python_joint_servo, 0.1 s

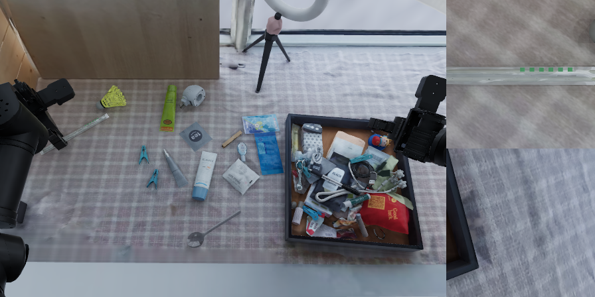R joints -61 -70 69 -89 -117 30 -45, 572 -465 90, 52 -19 -83, -35 -94 0, 76. L joints -56 36 -38 -50 -39 37 -81, 576 454 15, 10 8 -99, -80 -58 -13, 22. Camera 155 3 863, 42 -2 -91, -1 -100 2
right.servo_j([-1.071, -1.229, 1.212, -1.551, -2.035, 0.522, -0.788])
right.gripper.move(0.076)
left.servo_j([-0.974, 0.630, -0.655, -0.865, -0.678, 0.644, -1.410])
left.gripper.move(0.022)

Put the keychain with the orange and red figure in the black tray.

left.servo_j([-0.971, 0.633, -0.653, -0.870, -0.677, 0.645, -1.411])
left.gripper.move(0.024)
